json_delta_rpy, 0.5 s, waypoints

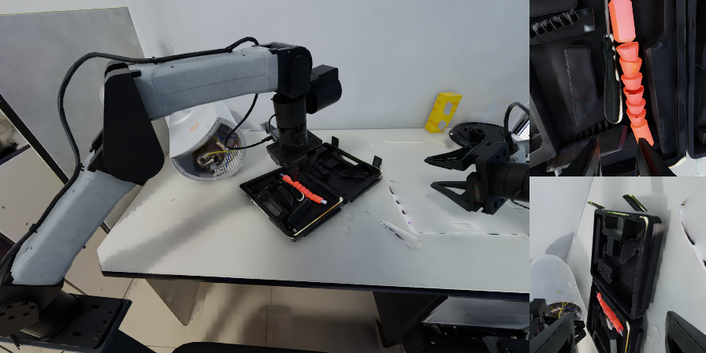R 270 -278 134, 74 50 -45, -26 -41 -88, 56. L 308 -10 91, 9 -12 -99, 52 -84 15, 24. Camera -86 6 413, 76 12 -64, 11 -99 -6

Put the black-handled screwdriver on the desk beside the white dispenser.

{"right": {"rotation": {"roll": 0.0, "pitch": 0.1, "yaw": 0.0}, "grip": 0.56}, "left": {"position": {"x": -1.1, "y": -2.4, "z": -9.7}, "rotation": {"roll": 1.8, "pitch": 0.5, "yaw": 3.9}, "grip": 0.24}}
